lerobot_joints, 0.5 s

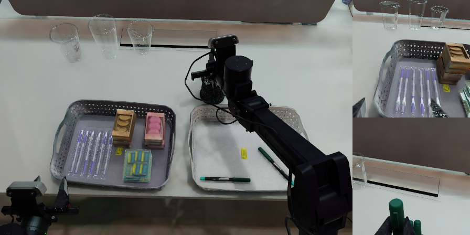R joints 20 120 92 13 5 1, 599 -93 201, 92 26 -28, 27 -96 -1, 11. L joints 2 3 10 -20 2 -3, 230 303 160, 97 0 -25, 1 -100 6, 61. Camera 16 5 870, 49 0 -87, 3 -100 1
{"right_j1.pos": 20.5, "right_j2.pos": 120.4, "right_j3.pos": 92.1, "right_j4.pos": 13.5, "right_j5.pos": 5.1, "right_j6.pos": 0.9, "right_grip.pos": 12, "left_j1.pos": 1.8, "left_j2.pos": 3.3, "left_j3.pos": 10.0, "left_j4.pos": -20.0, "left_j5.pos": 2.3, "left_j6.pos": -3.0, "left_grip.pos": 70}

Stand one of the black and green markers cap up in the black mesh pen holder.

{"right_j1.pos": 20.5, "right_j2.pos": 127.3, "right_j3.pos": 83.6, "right_j4.pos": 30.8, "right_j5.pos": 5.2, "right_j6.pos": 0.3, "right_grip.pos": 5, "left_j1.pos": 1.8, "left_j2.pos": 3.3, "left_j3.pos": 10.0, "left_j4.pos": -20.0, "left_j5.pos": 2.3, "left_j6.pos": -3.0, "left_grip.pos": 71}
